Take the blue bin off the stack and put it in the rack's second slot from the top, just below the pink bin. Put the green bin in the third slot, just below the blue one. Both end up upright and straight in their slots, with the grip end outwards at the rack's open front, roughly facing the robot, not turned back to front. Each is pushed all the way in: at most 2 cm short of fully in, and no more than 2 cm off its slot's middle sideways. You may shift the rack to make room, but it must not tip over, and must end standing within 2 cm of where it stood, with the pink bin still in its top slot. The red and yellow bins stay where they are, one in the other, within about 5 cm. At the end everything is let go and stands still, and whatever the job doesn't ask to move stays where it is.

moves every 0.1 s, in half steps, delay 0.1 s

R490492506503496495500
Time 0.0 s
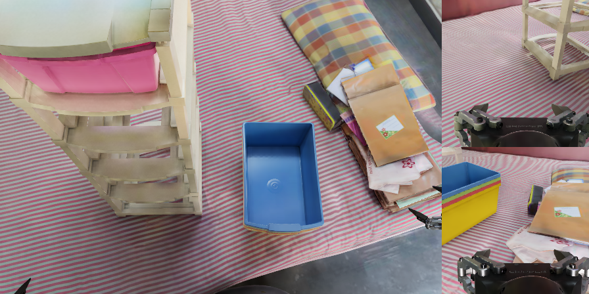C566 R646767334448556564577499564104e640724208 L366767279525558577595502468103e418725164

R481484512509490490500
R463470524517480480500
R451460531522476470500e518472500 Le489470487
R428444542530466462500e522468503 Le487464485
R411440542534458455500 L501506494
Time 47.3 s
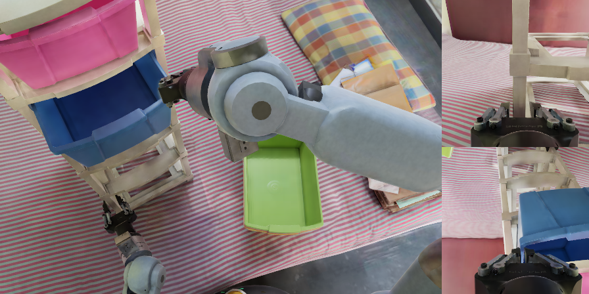C566 R476642350455571555416487448008e596612290 L417780335450535579585501553033e443756186

R473500551
R483498537
R488498524
R495498513502500500515
R497498505502500500515
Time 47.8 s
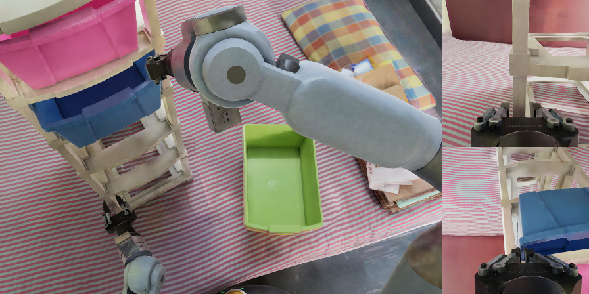C566 R472642358455570555416487448009e590613294 L417780335450535579585501553033e443756186

R500500500500500500513
hold
hold
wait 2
R502488499
R508476494
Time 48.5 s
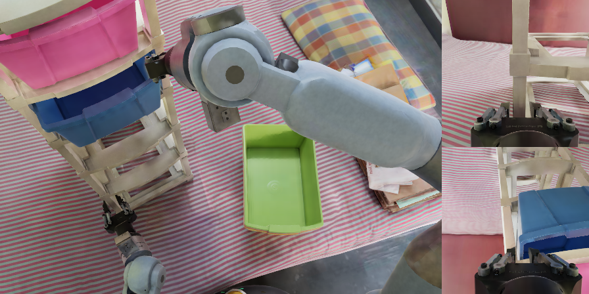C566 R472642358455571555416487448022e590613294 L417780335450535579585501553033e443756186

R513464481502500500500
R515460465504498501500
R516468450517492498500e539500485
R517482440528486497500e551506486
R508500434530482497477
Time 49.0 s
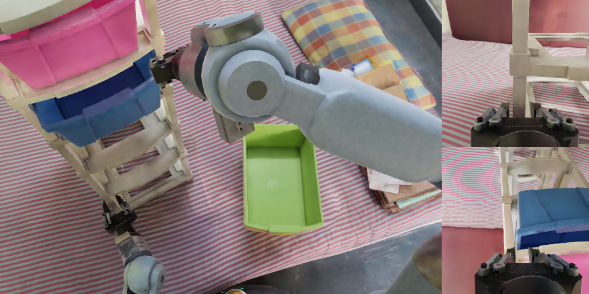C566 R476634351453566559417491445022e595612291 L417780335450535579585501553033e443756186

R504504435531480499477
R492514440529480509487
R480522446525480516500
R471538452522480518500
R466542454520480519500
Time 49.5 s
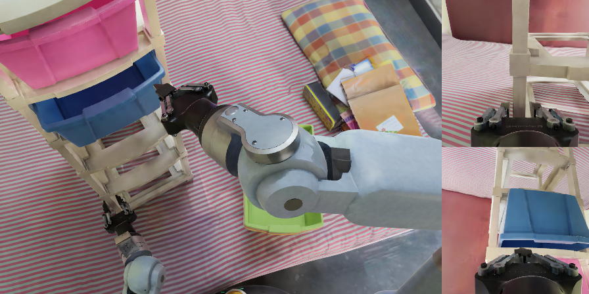C566 R474634338439544566427501431000e608618290 L417780335450535579585501553033e443756186

R456548460518480521500
R450548467514482518500
R468540478506488508500
R472530495503494503500
R466520506503496505500
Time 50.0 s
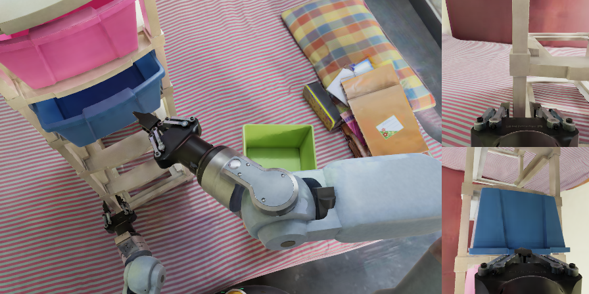C566 R465642331425525561437500422000e611626296 L417780335450535579585501553033e443756186

R466526506501496502500
R472518505501498502500
R476514504501498502500
R483510504
R486510505
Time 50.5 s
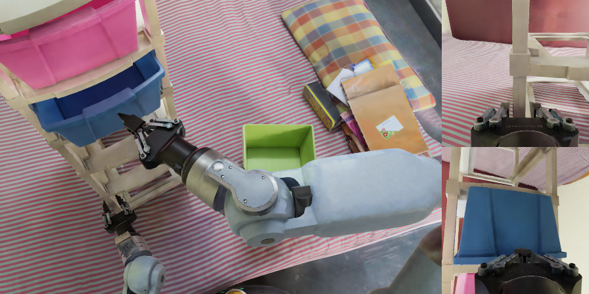C566 R458646332423522559439500421000e606626300 L417780335450535579585501553033e443756186

R486506505
R486508507500498500500
R486506507
R488506505
R493504502
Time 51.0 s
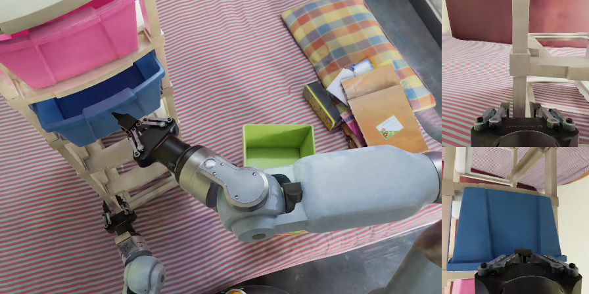C566 R455647333422521559440500420000e603626302 L417780335450535579585501553033e443756186

R498502501
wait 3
R496502507
R493502511
R493502511
R493502511
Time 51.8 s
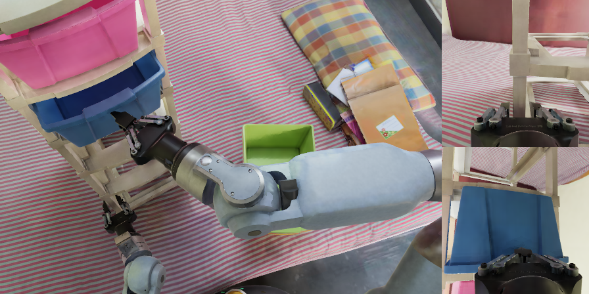C566 R453647335422521559440499420000e602626302 L417780335450535579585501553033e443756186

R493502513
R493502511
R493502511
R493502513
R495502511
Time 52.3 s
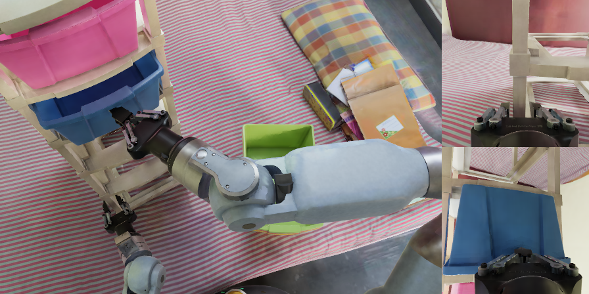C566 R451647337422521559440499420000e600627303 L417780335450535579585501553033e443756186

R495502511
R493502513
R495502513502500500500
R495502513
R493502513
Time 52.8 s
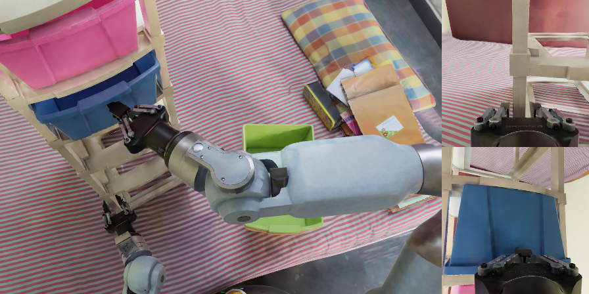C566 R450648340422521559440500420000e599627304 L417780335450535579585501553033e443756186

R493502511
R495502511
R495502513
R495502513
R493502511
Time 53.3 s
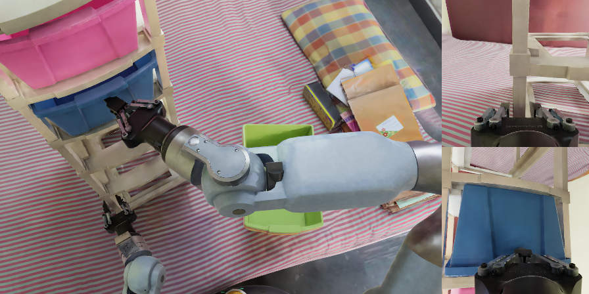C566 R449648342422520559440500420000e598627305 L417780335450535579585501553033e443756186

R493502513
R493502511
R495502513
R493502513
R495502513
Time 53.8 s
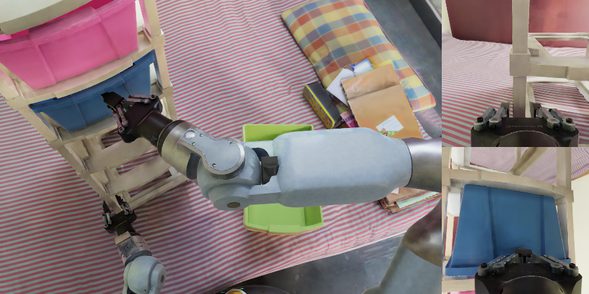C566 R447648345422520559440500420000e596628306 L417780335450535579585501553033e443756186

R495502511
R493502513
R493502511
R498502508
hold
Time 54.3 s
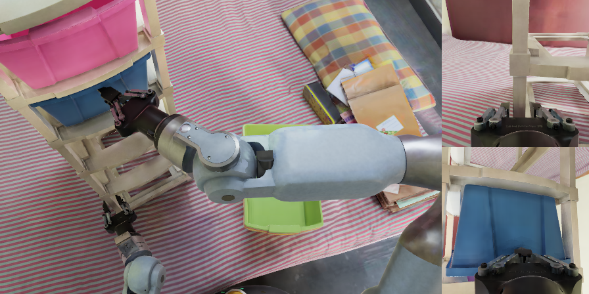C566 R446648347422520559440500420000e595628306 L417780335450535579585501553033e443756186

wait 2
R513502497
R527502492
R549502483498502500500
R565502477498504500500
R561498478
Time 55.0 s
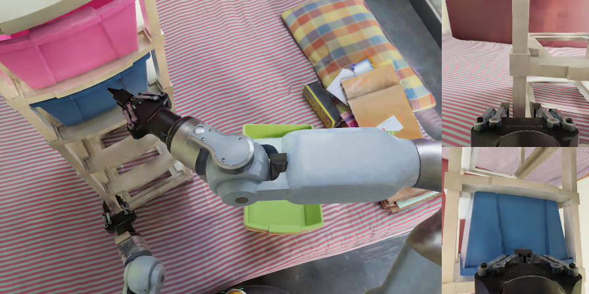C566 R453649346423521560439499421000e601629305 L417780335450535579585501553033e443756186

R560500484498502500500
R566502492496504499500
R571500495496506499500
R549500494
R548502496498504500500
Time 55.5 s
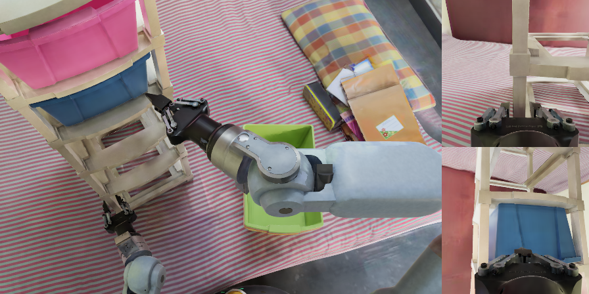C566 R469649345425524562436497424000e616633299 L417780335450535579585501553033e443756186

R562506499496508499500
R573506504494510499500
R549504500496504499500
R549504502496506499514
R561510503494508499506
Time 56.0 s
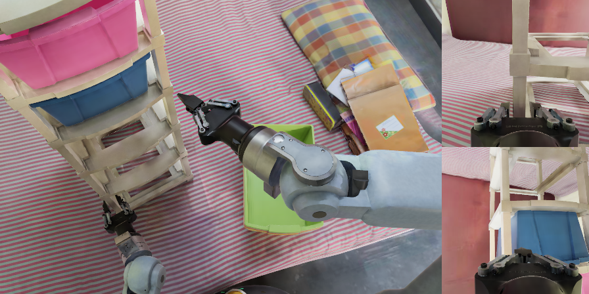C566 R484651345429527565431494428001e627637292 L417780335450535579585501553033e443756186

R571510505494510499500
R551508502496508499500
R549508502496508499500
R561514503493510496505
R573514506492512498505
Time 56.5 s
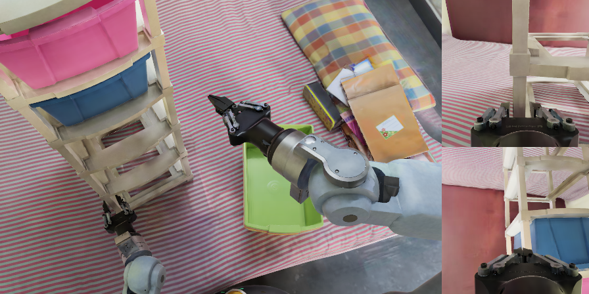C566 R499654347435532569425492434002e636643286 L417780335450535579585501553033e443756186

R549508502496506499505
R549512502494508499506
R561518503492510498505
R568518507492512498500
R547514503494508499500
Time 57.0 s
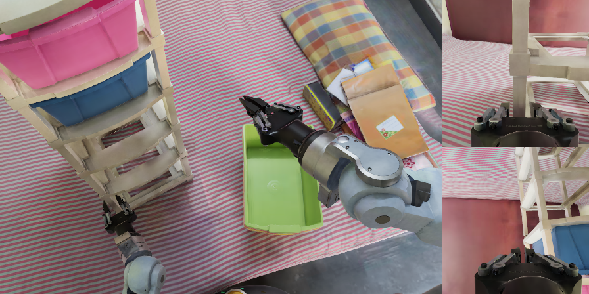C566 R515658348442538572420489441009e644650279 L417780335450535579585501553033e443756186

R545516503494508499506
R559526504492512498506
R567528504492514498505
R545520501495508497500
R537530501494508499506
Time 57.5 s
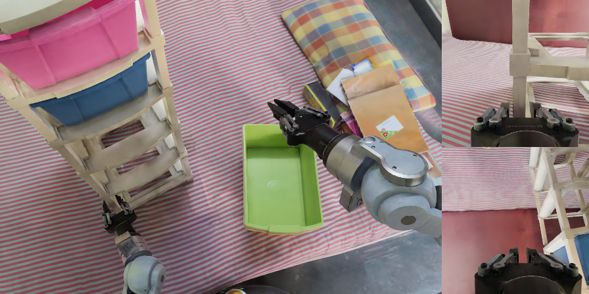C566 R529664350450544575414487450015e650658272 L417780335450535579585501553033e443756186

R545544503492510498506
R549556502492512498500
R533540500494508499500
R525544498494506499500
R531556501494508499500
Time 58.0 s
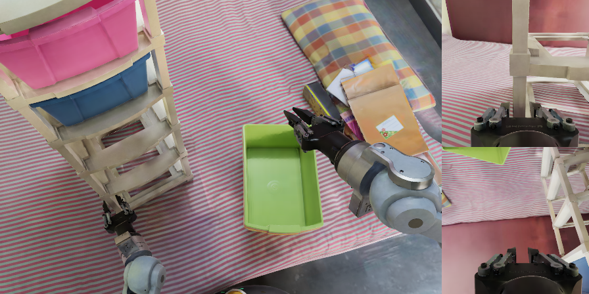C566 R539674351457549576410486458020e653665268 L417780335450535579585501553033e443756186

R535568500492510498500
R523548499494506499500
R521548499496506499506
R527560500494506499506
R528572497492506498500
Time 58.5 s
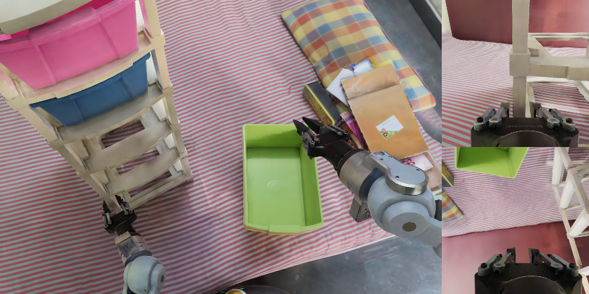C566 R546687352463552577407485465023e655671264 L417780335450535579585501553033e443756186

R519550498494506499500
R515552498494506499500
R520560501496506499500
R523572498494506499500
R516552496494504499500
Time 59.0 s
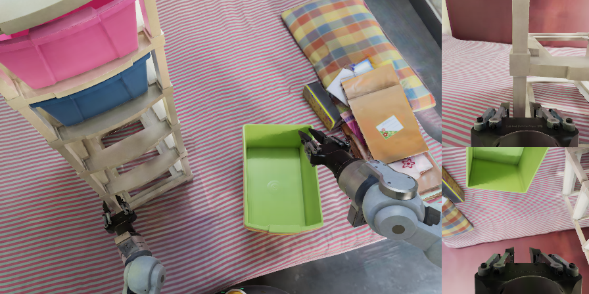C566 R552702353468556576405485471026e657677259 L417780335450535579585501553033e443756186

R516552496494504499500
R521560499496506499500
R521574497492508500500
R514554495494504501500
R515552498496504499500
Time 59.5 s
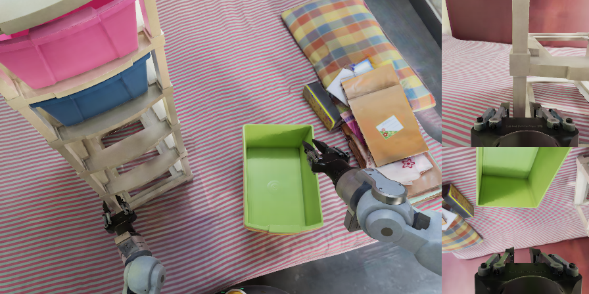C566 R558718353473560575404485477026e658680255 L417780335450535579585501553033e443756186

R519562498496506499500
R519574497492508500500
R513552497494506501500
R517550498494504499500
R520560501494506499500
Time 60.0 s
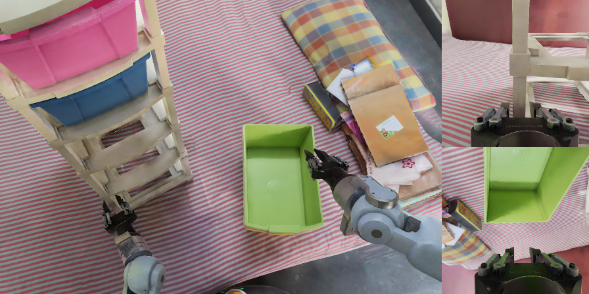C566 R562731353477563574403485482026e658681253 L417780335450535579585501553033e443756186

R525574500492508498500
R517552498494506499500
R517552496494506499500
R523560499496508499500
R526572496492508498500
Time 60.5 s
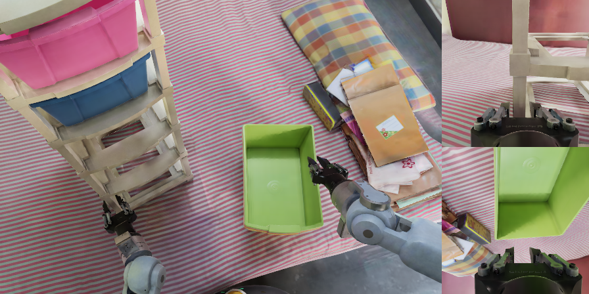C566 R567745353482566573402486489026e658680254 L417780335450535579585501553033e443756186

R518550494494506499500
R516540492496504499500
R515538487496504499500
R516538485496506499500
R513530489496504499500
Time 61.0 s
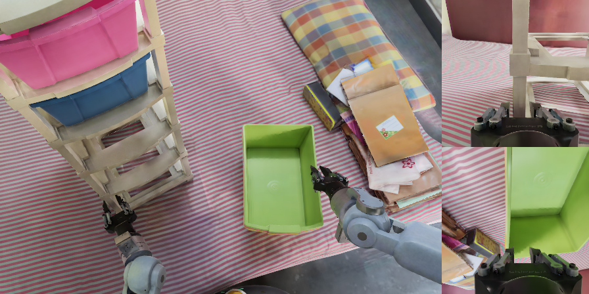C566 R572757351486569571401486495026e658679256 L417780335450535579585501553033e443756186

R511524490496504499500
R508518494
R506516493
R506514493498502500500
R506512493
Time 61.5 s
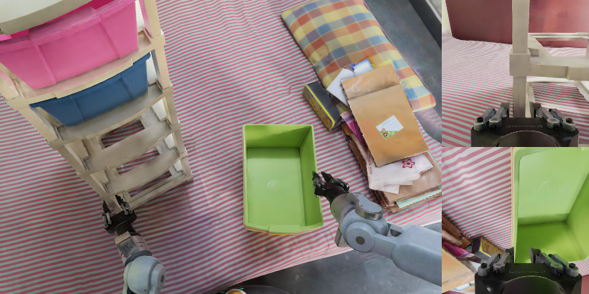C566 R574763349489571570401487497026e658679256 L417780335450535579585501553033e443756186

R506512493
R505512495498502500500
R503508497
hold
hold
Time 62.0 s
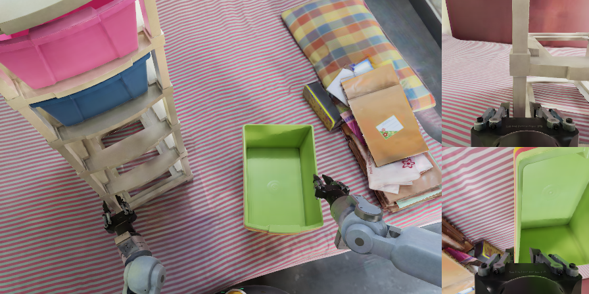C566 R575765348490571569401487499026e657679257 L417780335450535579585501553033e443756186

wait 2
R501502502
R502504507
R503514511
R504522516
R505528514
R503530511
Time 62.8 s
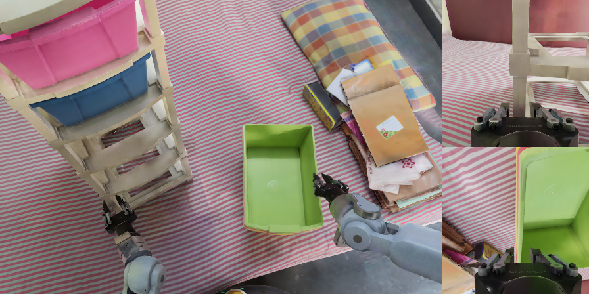C566 R576769351490571569401487499026e657678260 L417780335450535579585501553033e443756186

R501520504
R501510502
R499508504
R500506502500500500474
R500502500500500498474
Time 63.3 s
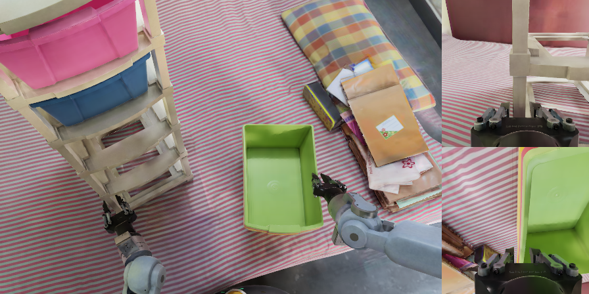C566 R576773351490572569401487499016e656677264 L417780335450535579585501553033e443756186

R500500500500500500484
R500500500500500500493
R500500500500500500493
R500500500500500500493
R500496500
R500494500
R500488502
R500482502
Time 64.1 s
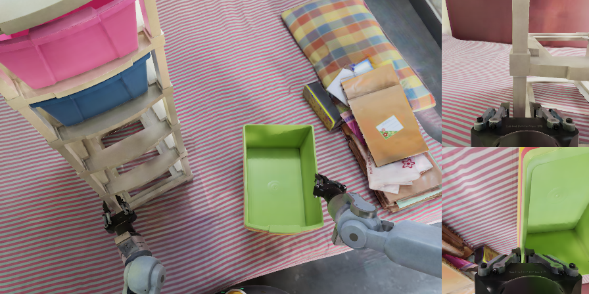C566 R576772351490572569401488499008e656677264 L417780335450535579585501553033e443756186

R500474502
R497468503
R497476505
R497486505
R497492505
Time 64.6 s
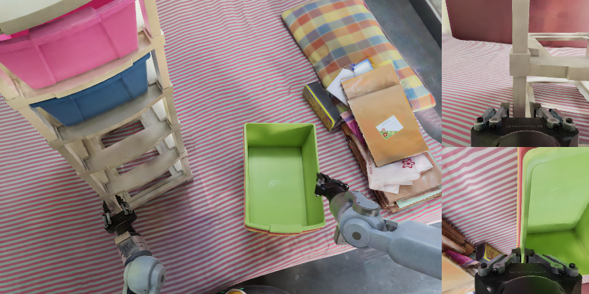C566 R576769351491572568401488500008e657678261 L417780335450535579585501553033e443756186

R497492505
R497492505
R497492505
R497492505
R497492505
R497492505
R497494503
R498496501
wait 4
R500492500
R500486500502498500493
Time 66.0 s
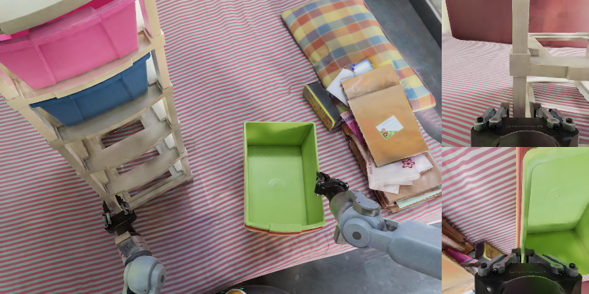C566 R576768351490572569401487499008e657678260 L417780335450535579585501553033e443756186

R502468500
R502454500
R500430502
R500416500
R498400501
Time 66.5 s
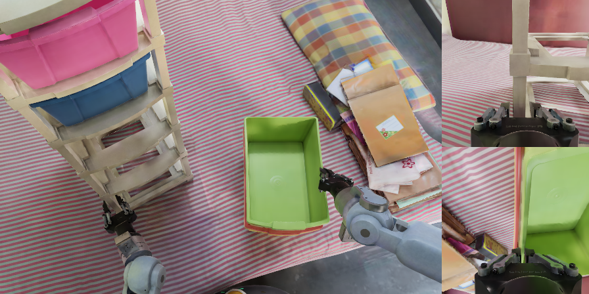C566 R576756351490572569401487499007e658681253 L417780335450535579585501553033e443756186

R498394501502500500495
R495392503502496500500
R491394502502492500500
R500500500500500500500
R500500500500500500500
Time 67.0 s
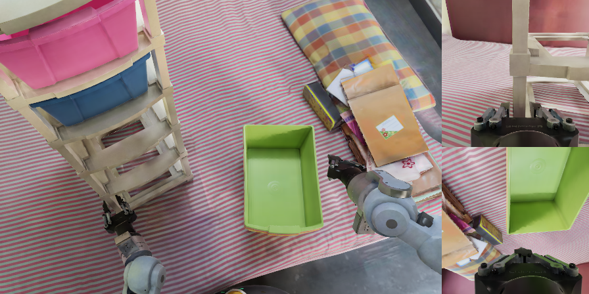C566 R575732353488569572401487496000e659684249 L417780335450535579585501553033e443756186

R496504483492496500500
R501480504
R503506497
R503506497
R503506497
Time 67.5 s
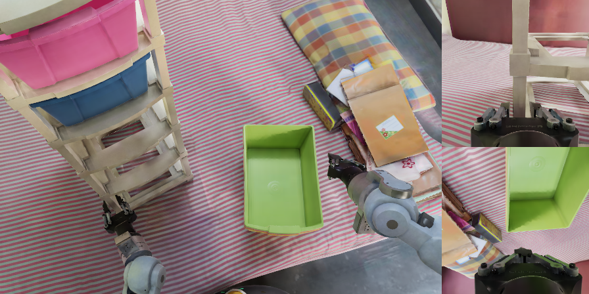C566 R574732351487571569401486495000e659684248 L417780335450535579585501553033e443756186

R503518497498502500528
R503528495496502499528
R503556486496502499522
R503574486499502498507
R502564482494502499500
R504562483494502499500
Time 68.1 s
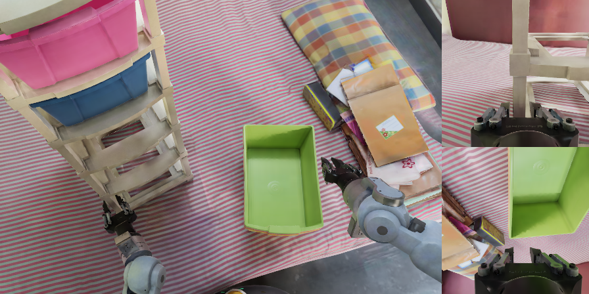C566 R575741350488570570401487497027e659684248 L417780335450535579585501553033e443756186

R505570487
R505582481494502499500
R506558485494502499500
R505548487494502499500
R506544491
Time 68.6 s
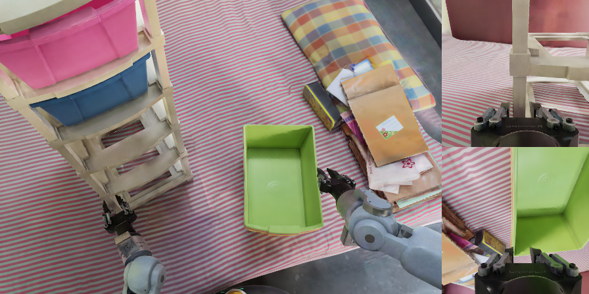C566 R575753348490571570401487498028e659682250 L417780335450535579585501553033e443756186

R505544489
R506538491
R506532491
R506528491496502499500
R504520493
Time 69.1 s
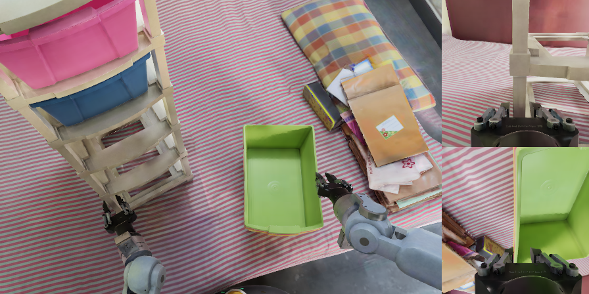C566 R575760348490571570401487499028e658681252 L417780335450535579585501553033e443756186

R504520493
R506522493
R506524493
R504524493
R504518493
